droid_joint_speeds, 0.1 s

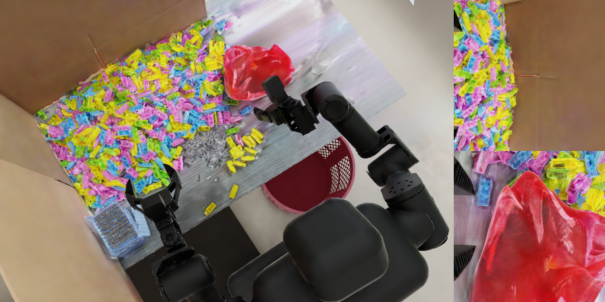R joints -21 -26 10 -110 -91 78 -65, 500 -200 60, 59 6 -81, 12 -99 1, 56. L joints 3 7 9 -157 16 78 -3, 471 227 232, 94 -14 -30, -14 -99 2, 94. Camera 147 167 1326, 22 -14 -97, -54 -84 -1

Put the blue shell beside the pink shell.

[-0.14, -0.12, 0.36, 0.13, -0.30, -0.44, -0.15, 0.40, 0.00, 0.00, 0.00, 0.00, 0.00, 0.00, 0.00, 0.00]
